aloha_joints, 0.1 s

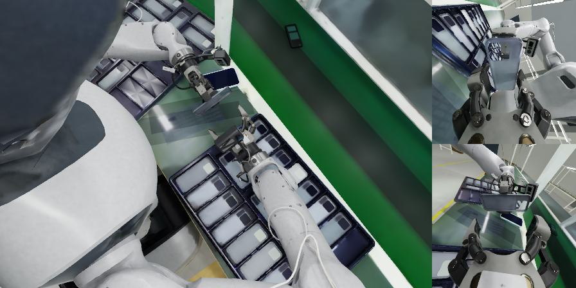R joints 2 -52 -44 -94 -45 -4 -48, 341 23 192, 1 100 -4, 94 1 34, 105. L joints 69 -51 -60 -85 -33 -33 -69, 340 91 192, -3 -100 -3, -35 -2 94, 53. Camera 157 -210 889, 16 25 -96, 83 -56 0
[1.207, -0.885, -1.040, -1.475, -0.582, -0.576, -1.207, 0.44, 0.035, -0.904, -0.761, -1.638, -0.794, -0.069, -0.838, 0.87]

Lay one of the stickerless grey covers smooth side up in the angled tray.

[1.174, -0.813, -1.055, -1.474, -0.569, -0.587, -1.275, 0.33, 0.125, -0.771, -0.804, -1.748, -0.845, -0.131, -0.733, 0.86]
